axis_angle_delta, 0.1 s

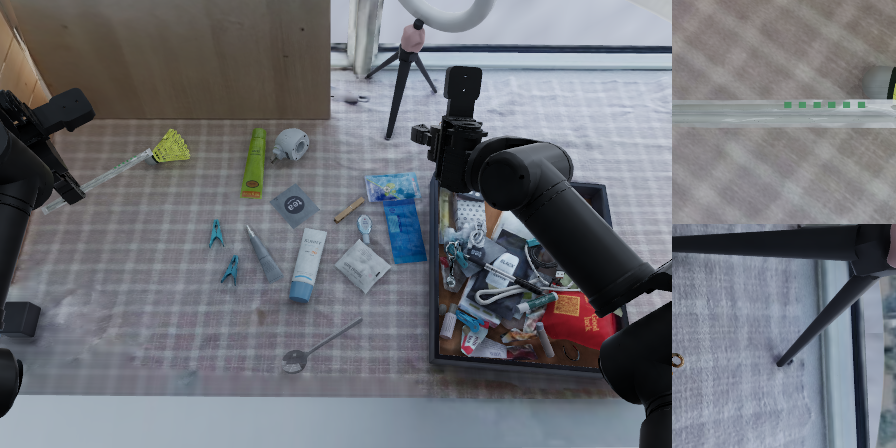R 710 -209 84, 68 -2 -73, -5 -100 -1, 50. L 582 456 80, 11 8 -99, -80 -58 -13, 11. Camera 155 3 863, 42 -2 -91, -1 -100 2

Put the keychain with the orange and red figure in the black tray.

right position: -3.1 -9.9 -0.2; rotation: -0.04 0.41 -0.91 6.0; gripper: 0.8
left position: 0.0 0.0 0.0; gripper: 0.0
